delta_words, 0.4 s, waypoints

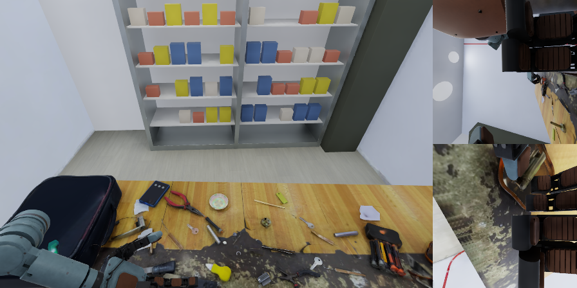R 696 640 274, 26 96 -9, -66 11 -74, 15, tips -72 -79 102, -73 -109 110, -46 -107 101, -14 -81 61, 5 -92 52. L -103 477 200, 76 -61 23, 65 66 -39, 146, tips -81 47 121, -118 210 87, -92 222 82, -12 82 61, 8 92 53. Base. Camera 664, 0 61 79, 100 0 0

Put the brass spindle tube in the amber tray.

R left 1 down 11 close 2t499500500m500500500r500500501l500500501 L right 0 tipaway 0 open 1t500500500r500500500l500500499 B500500501
